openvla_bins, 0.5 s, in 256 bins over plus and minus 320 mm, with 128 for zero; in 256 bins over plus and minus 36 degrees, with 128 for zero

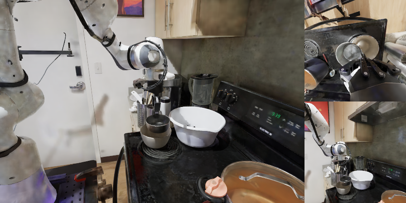R 20 67 774, 3 98 22, -11 -21 97, 3. Camera 492, 0 -94 -34

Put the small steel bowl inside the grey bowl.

127 144 147 128 128 129 0
